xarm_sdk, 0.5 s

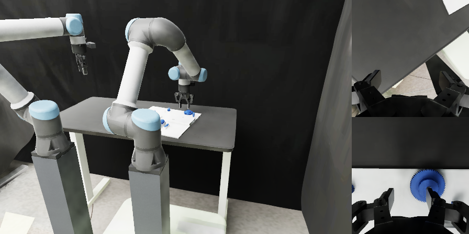R 630 -275 56, -1 0 -100, -18 -98 0, 48. L 330 253 326, 2 1 -100, -67 -74 -3, 85. Camera -807 -576 585, 90 22 -38, 24 -97 -1
right.set_servo_cartesian([629.5, -275.1, 55.8, 179.9, 0.4, -10.5])
right.set_gripper_position(476)
left.set_servo_cartesian([330.3, 253.2, 326.4, -178.5, -0.4, -41.9])
left.set_gripper_position(850)

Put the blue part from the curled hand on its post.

right.set_servo_cartesian([627.7, -294.0, 58.6, 179.9, -0.1, -10.6])
right.set_gripper_position(475)
